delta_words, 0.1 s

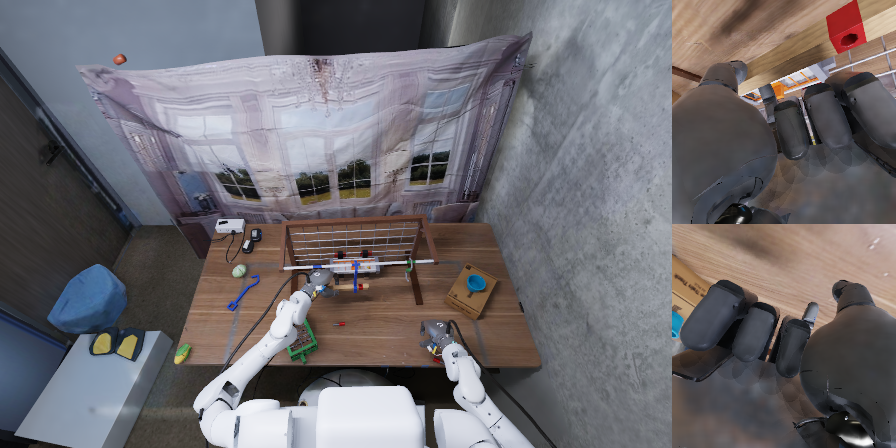R 297 1237 442, -7 100 -2, -27 -4 -96, 24, tips -49 -150 230, -47 -182 231, -17 -147 130, 6 -146 128, 25 -145 122. L -25 1171 625, 24 97 9, -7 -8 99, 16, tips -75 152 217, -76 177 217, -37 148 124, -17 150 124, 3 154 118. Camera 1346, -2 77 63, 100 3 0

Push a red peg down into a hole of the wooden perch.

R right 25 down 13 near 19 tipnear 1 cw 1 tipright 5 open 3t500499500i500500500 L right 0 tipaway 0 close 16r500500500
